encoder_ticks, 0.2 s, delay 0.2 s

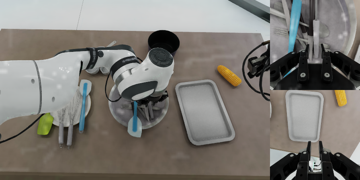R joints 15 -21 -11 -120 -5 100 -7, 450 -385 314, 0 0 -100, 24 -97 0, 20. L joints -13 29 -44 -103 26 123 -76, 437 -65 65, 1 1 -100, 20 -98 -1, 32. Camera 143 -4 790, 45 1 -89, 3 -100 0
2221,1807,1921,683,1994,3184,1964,20,1902,2381,1547,881,2349,3442,1185,32

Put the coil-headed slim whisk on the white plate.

2221,1807,1921,683,1994,3184,1964,20,1883,2413,1566,886,2366,3467,1177,33
